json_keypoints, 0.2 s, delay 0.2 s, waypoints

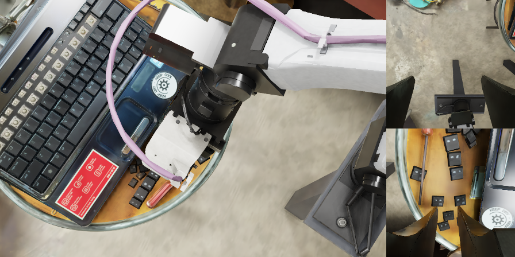R 251 -141 39, 10 41 -91, 99 8 15, 25. L 279 279 305, 47 0 -88, 0 -100 0, 87. Camera 150 4 757, 13 -18 -98, -81 -58 0
{"right": {"points": [238.2, -190.0, 148.2, 228.6, -142.9, 36.0, 273.0, -139.5, 42.7]}, "left": {"points": [221.7, 278.9, 411.0, 278.7, 225.5, 305.3, 278.4, 332.5, 305.3]}}

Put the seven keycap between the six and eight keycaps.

{"right": {"points": [237.5, -185.5, 148.5, 224.0, -137.8, 36.9, 269.2, -141.5, 39.0]}, "left": {"points": [221.7, 279.0, 411.1, 278.6, 225.5, 305.4, 278.4, 332.5, 305.4]}}
